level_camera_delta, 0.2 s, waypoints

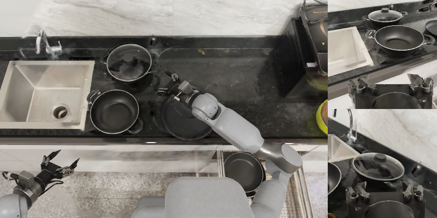R -46 997 623, -63 39 67, 66 -19 73, 78. L -404 1020 279, 32 58 75, 92 -1 -38, 88. Camera 1555, -2 90 43, 100 2 0

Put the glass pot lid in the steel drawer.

R448496542494509511501
